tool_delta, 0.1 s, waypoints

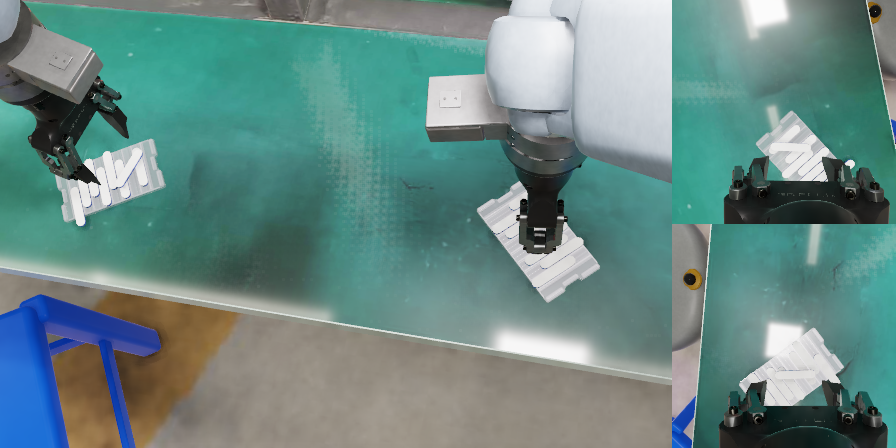R 54 815 312, 0 100 0, 10 0 100, 60. L -395 814 418, 0 100 0, -44 0 -90, 59. Camera 861, -16 92 36, 98 17 0

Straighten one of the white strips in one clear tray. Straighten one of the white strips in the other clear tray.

R502502510501500499499 L504497510500500499499
